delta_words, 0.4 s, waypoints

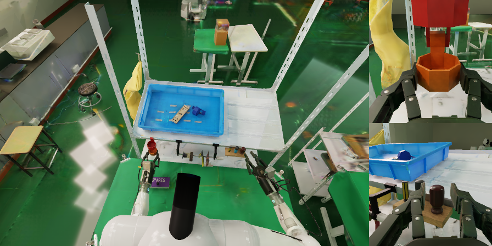R 405 957 578, -38 -14 92, 93 -4 38, 37. L -188 1135 700, 9 -3 100, 99 -3 -10, 56. Camera 1281, 2 76 65, 100 -3 0

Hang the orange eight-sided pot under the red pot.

R up 1 tipaway 0 open 1 L right 1 open 13
